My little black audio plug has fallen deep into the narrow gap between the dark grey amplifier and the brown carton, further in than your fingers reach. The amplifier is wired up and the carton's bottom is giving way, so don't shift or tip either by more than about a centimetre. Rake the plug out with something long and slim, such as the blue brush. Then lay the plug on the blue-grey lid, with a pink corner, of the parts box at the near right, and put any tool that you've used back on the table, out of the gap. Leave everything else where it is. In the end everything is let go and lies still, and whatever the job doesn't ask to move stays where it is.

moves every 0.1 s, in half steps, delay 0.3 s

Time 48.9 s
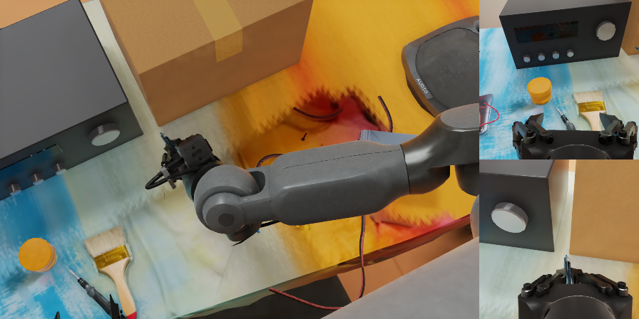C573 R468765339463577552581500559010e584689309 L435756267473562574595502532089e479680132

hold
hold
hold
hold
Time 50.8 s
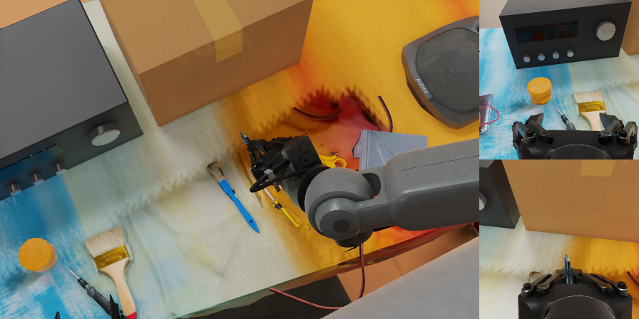C573 R508759336463577552581500558010e621668303 L435756267473562574595502532089e479680132

R562504496
R560504495
R565502493
R584506495
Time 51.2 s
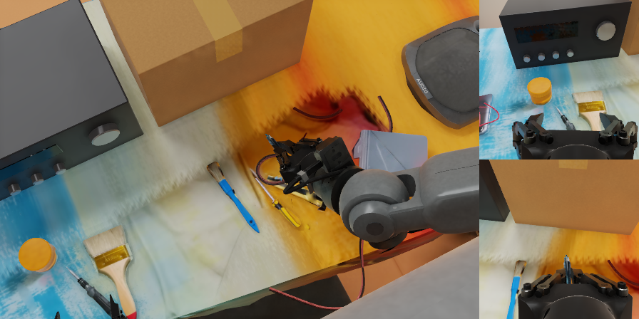C573 R518758336462577552581501558010e628660300 L435756267473562574595502532089e479680132

R562506496
R560504495
R563502492
R583506493
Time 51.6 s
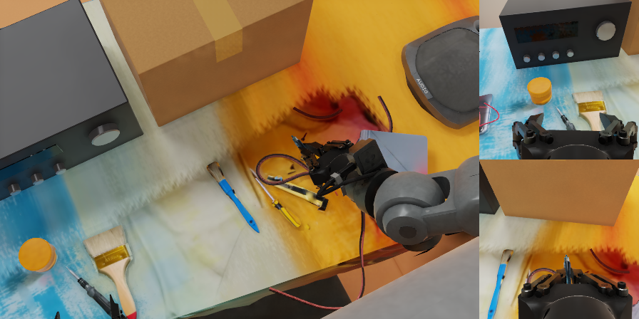C573 R531759335463577552581500558010e635649296 L435756267473562574595502532089e479680132

R560506495
R562508496
R566506496
R587508494
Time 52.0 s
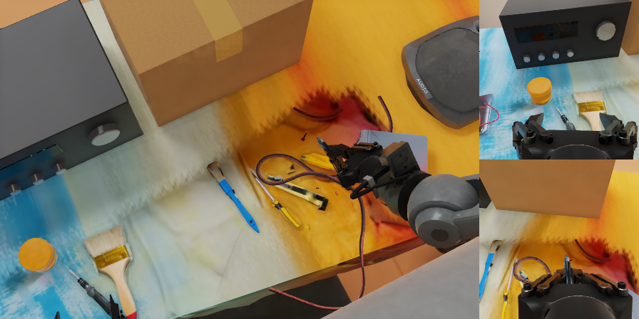C573 R543759334463577552581500558010e640640293 L435756267473562574595502532089e479680132

R562506496
R562510496
R560512495
R571518494
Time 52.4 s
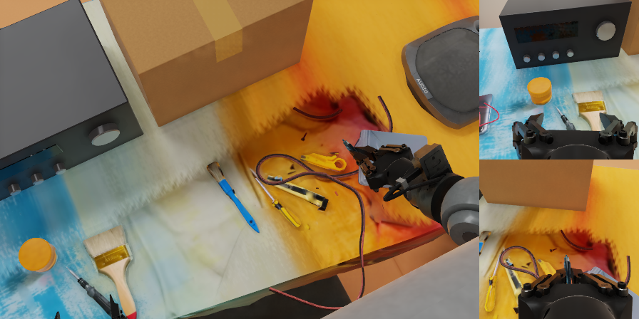C573 R554760333463577552581500558010e642632291 L435756267473562574595502532089e479680132

R546512495
R535514496
R526516497
R529520496
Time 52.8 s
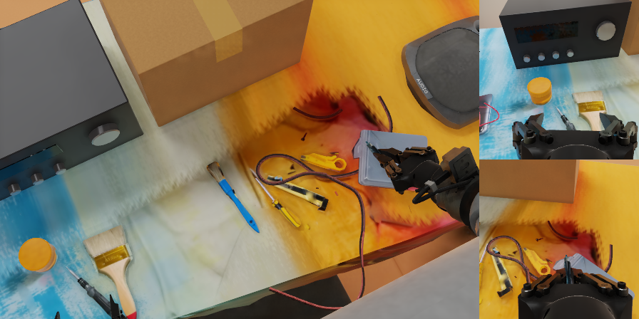C573 R563761333463577552581500558010e643627289 L435756267473562574595502532089e479680132

R524518496
R518514495
R511510494
R504510495
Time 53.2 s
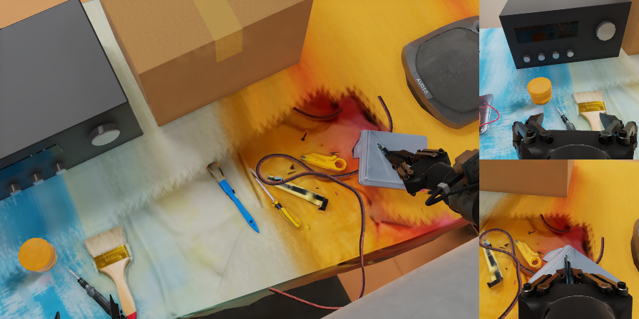C573 R569764333463577552581500558010e643626289 L435756267473562574595502532089e479680132

R502512496
R502512496
R503514495
R502514496
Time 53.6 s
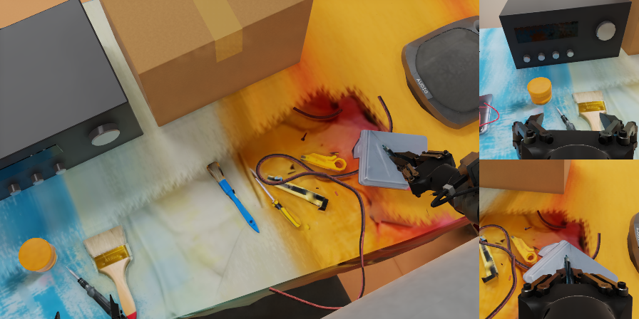C573 R571766332463577552581500558010e643627289 L435756267473562574595502532089e479680132

R502510496
R500506496
R500504496
R499502497
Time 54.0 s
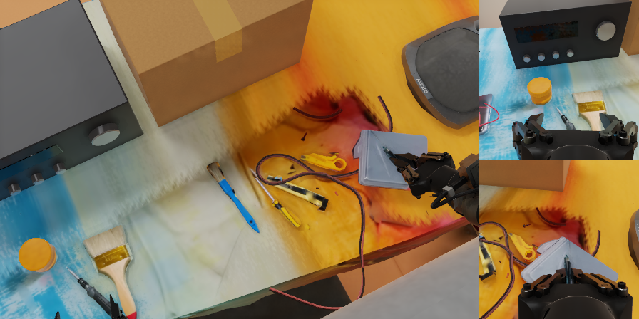C573 R571768332463577552581500558010e642628290 L435756267473562574595502532089e479680132

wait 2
R501502498500498500517
R501502498500498500517
R500500500501500498514
hold
R496500498
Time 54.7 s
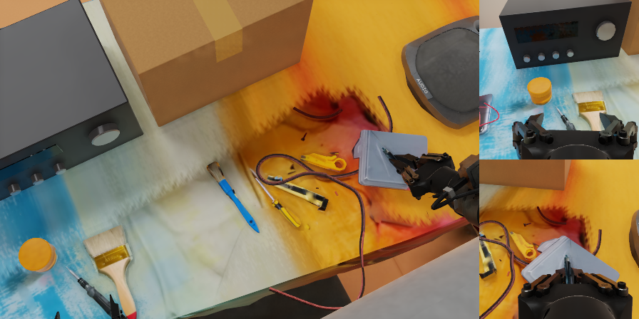C573 R571768332463577552581500559017e642629290 L435756267473562574595502532089e479680132

hold
hold
R500480500
R503460499
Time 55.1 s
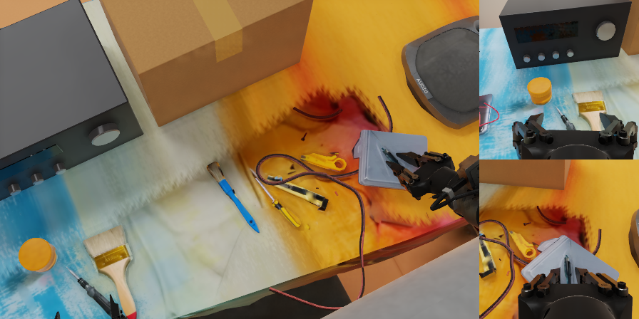C573 R571768332463577552581499559026e643627289 L435756267473562574595502532089e479680132

R510442493
R517436488
R524424476
R531416466
R526446477
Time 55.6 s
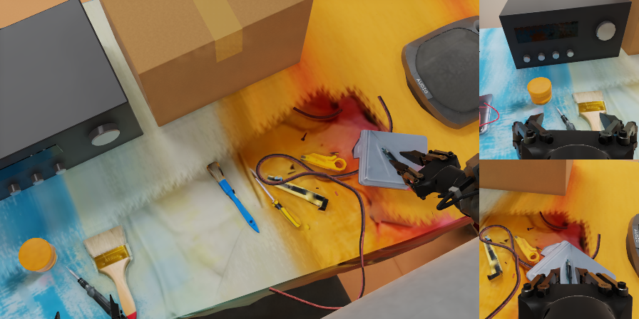C573 R572759330463577552581500559026e643619287 L435756267473562574595502532089e479680132

R516482494
R504498500
hold
hold
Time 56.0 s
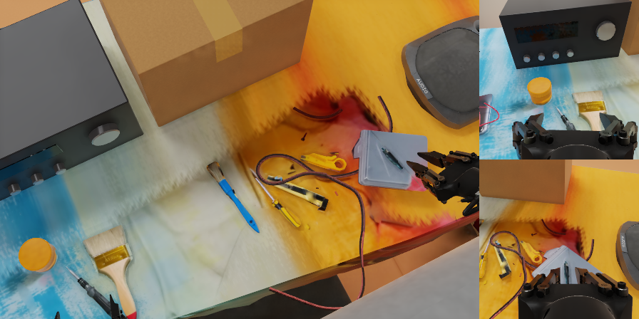C573 R576748326463577552581499559026e643607283 L435756267473562574595502532089e479680132

hold
hold
hold
hold
